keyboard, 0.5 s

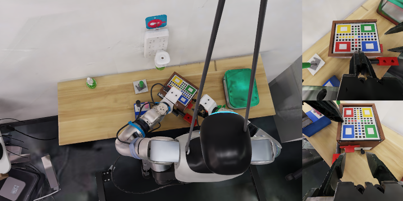R 204 1152 299, -60 66 46, 61 0 79, 45. L 104 1134 325, 46 69 56, 78 0 -63, 0. Camera 1220, 0 96 27, 100 0 0

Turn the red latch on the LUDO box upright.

-
